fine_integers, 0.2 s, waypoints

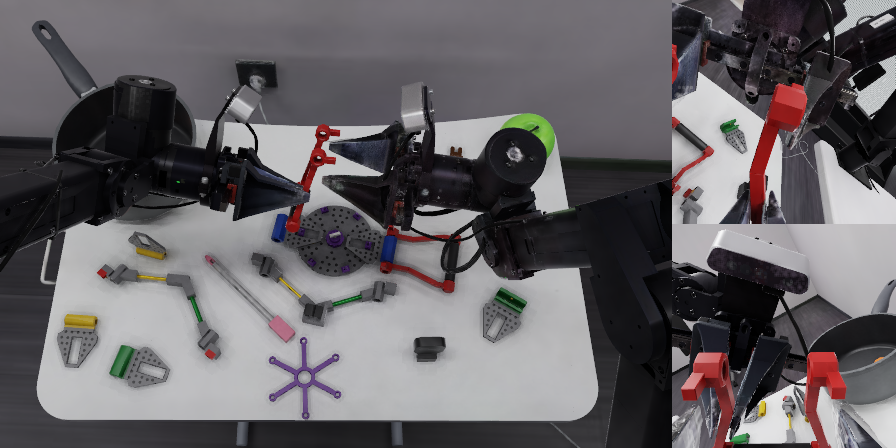R 381 -26 216, 14 99 5, 88 -10 -47, 66. L 349 18 209, -13 -98 -14, -72 0 70, 6. Camera 19 -13 841, 42 -2 -91, 0 -100 2
38126,-2552,21638,-14281,-7302,-9669,6633,34890,1798,20922,15524,-7700,4891,612

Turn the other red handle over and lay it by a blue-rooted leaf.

38348,-1805,21857,-14281,-7186,-9720,6652,34891,1797,20924,15524,-7701,4892,0
